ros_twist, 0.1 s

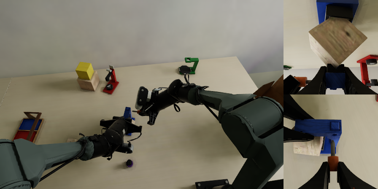R 341 -67 103, 14 55 -82, 97 -25 0, 14. L 315 7 95, 68 -19 -71, 27 96 0, 21. Camera 4 -34 723, 57 -5 -82, -9 -100 0

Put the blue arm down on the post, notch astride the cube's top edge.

right_twist: {linear: {x: 0.005, y: 0.004, z: 0.003}, angular: {x: 0.00, y: 0.00, z: 0.00}}
right_gripper: {position: 0.000}
left_twist: {linear: {x: 0.000, y: 0.000, z: 0.000}, angular: {x: 0.00, y: 0.00, z: 0.00}}
left_gripper: {position: 0.008}
